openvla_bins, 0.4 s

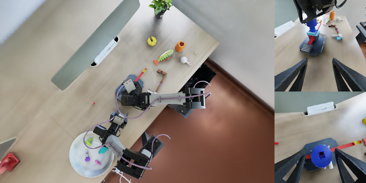R -57 -35 1049, -40 -52 76, 83 -55 7, 71. L -94 135 1074, 40 -76 51, 89 44 -4, 60. Camera 1176, 0 -10 -100

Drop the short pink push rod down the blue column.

129 126 128 128 128 128 205 128 128 128 128 128 128 172
